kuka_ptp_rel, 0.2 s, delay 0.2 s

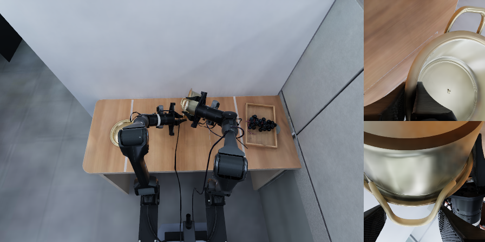R joints -10 84 -47 86 58 27, 350 -19 218, 56 76 -34, -75 29 -59, 62. L joints 4 105 -48 -84 61 2, 352 -3 96, 33 -84 -44, 76 -5 64, 12. Camera -196 -21 1037, 49 3 -87, 1 -100 -2

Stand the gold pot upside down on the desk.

R: PTP_REL {A1 -0.04, A2 -0.10, A3 0.29, A4 0.15, A5 0.01, A6 -0.30}
R: GRIP(21.7)
L: PTP_REL {A1 0.00, A2 0.09, A3 -0.12, A4 0.04, A5 -0.02, A6 -0.06}
L: GRIP(44.4)
